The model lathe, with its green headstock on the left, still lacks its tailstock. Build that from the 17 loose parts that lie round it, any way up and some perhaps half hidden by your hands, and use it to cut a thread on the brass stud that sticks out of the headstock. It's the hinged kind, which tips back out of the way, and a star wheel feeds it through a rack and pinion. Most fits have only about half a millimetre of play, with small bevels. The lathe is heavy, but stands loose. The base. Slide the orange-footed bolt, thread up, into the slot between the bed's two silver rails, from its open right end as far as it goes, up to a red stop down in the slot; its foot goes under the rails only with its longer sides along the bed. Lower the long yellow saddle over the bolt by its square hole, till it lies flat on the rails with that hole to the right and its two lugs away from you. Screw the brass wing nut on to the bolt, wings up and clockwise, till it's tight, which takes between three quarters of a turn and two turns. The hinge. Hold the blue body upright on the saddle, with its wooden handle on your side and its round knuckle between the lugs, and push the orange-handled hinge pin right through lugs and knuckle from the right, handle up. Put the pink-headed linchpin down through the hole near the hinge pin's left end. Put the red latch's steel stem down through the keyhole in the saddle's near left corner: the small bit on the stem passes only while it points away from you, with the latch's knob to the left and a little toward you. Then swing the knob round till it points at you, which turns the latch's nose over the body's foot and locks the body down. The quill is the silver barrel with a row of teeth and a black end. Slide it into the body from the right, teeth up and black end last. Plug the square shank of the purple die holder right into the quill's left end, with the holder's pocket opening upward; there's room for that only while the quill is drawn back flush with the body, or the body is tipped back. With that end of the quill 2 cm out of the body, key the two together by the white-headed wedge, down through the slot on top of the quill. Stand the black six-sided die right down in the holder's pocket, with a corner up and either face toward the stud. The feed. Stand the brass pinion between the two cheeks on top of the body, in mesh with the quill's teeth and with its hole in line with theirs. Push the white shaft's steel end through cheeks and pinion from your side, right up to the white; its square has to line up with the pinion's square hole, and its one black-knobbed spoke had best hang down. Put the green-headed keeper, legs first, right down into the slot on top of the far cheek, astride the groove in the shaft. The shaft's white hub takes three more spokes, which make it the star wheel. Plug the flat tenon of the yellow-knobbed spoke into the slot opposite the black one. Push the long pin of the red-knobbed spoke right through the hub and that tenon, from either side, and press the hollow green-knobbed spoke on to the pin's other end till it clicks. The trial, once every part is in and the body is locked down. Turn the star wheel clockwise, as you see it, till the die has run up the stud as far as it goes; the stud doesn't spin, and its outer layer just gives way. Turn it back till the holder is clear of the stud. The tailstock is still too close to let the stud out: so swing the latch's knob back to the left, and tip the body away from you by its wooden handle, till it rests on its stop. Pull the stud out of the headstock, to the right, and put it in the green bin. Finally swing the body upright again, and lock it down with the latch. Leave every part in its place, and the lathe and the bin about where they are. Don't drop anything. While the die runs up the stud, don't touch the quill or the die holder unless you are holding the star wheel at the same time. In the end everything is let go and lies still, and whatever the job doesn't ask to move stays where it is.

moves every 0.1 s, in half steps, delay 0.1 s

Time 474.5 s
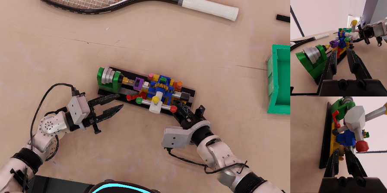C574 R519722308449540576514416553014e567683241 L487714308592496540540497408022e428697253

R502474510484502509500
R502476510491502508500
R503474514491502508500
R503474516489502506500
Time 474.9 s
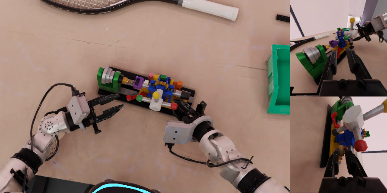C574 R519720308447547571516423562014e568681242 L487714308592496540540497408022e428697253

R504470518487502509500
R505474515493502507500
R507476515491504508500
R507478517489502506500
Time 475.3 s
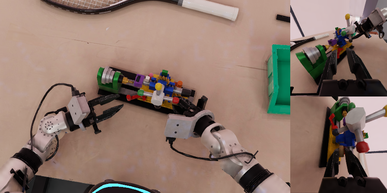C574 R519718309446551567518429568014e568679243 L487714308592496540540497408022e428697253

R508474519485504507500
R507478517491504506500
R507482515489504506500
R505484515487502507500
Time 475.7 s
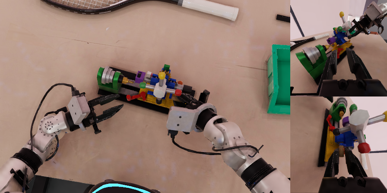C574 R520716311445556562519436575014e567677245 L487714308592496540540497408022e428697253

R506480519485504509500
R506482517491504508500
R507484515489504506500
R505484515487502507500
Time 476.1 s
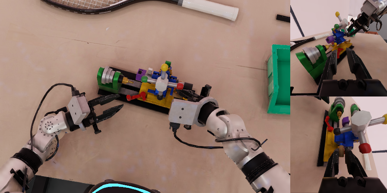C574 R520715313443559557521443579014e566676247 L487714308592496540540497408022e428697253

R506482519483504507500
R505484515489504508500
R505488515487502509500
R505488515485502507500
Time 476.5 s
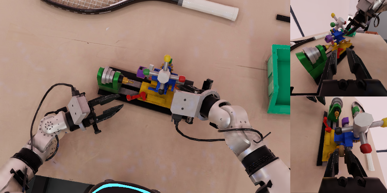C574 R521713314443562553523450583014e565675250 L487714308592496540540497408022e428697253

R506484519483502507500
R506486519482502510500
R506490519482502510500
R506490519482502510500
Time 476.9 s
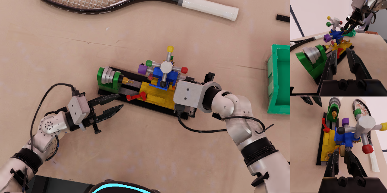C574 R522712317441566547524459588014e563675253 L487714308592496540540497408022e428697253

R505490515483502507500
R505492513485502507500
R504492511485502509500
R504494511487502509500
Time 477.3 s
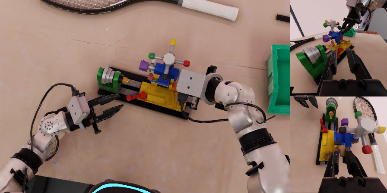C574 R522712320439568540525469591014e560674257 L487714308592496540540497408022e428697253

R504492509493502505500
R502490508
R499490504
R497490505
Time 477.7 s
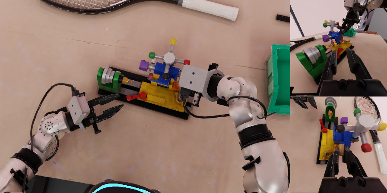C574 R523712320439569537526473593014e558674259 L487714308592496540540497408022e428697253

R497490505
R498490502
R498492502
R498494502
